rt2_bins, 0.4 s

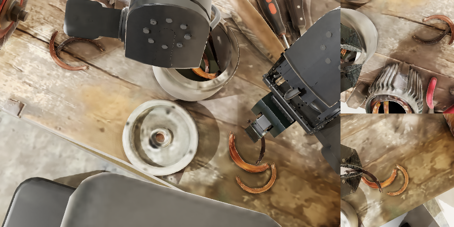R 323 -185 91, -7 -12 -99, -81 59 -1, 5. L 427 32 120, 39 -2 -92, 90 19 38, 23. Camera 121 56 840, 23 -11 -97, 29 -94 17

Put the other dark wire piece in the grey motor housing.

0 145 151 146 133 124 87 255 115 168 121 138 153 156 190
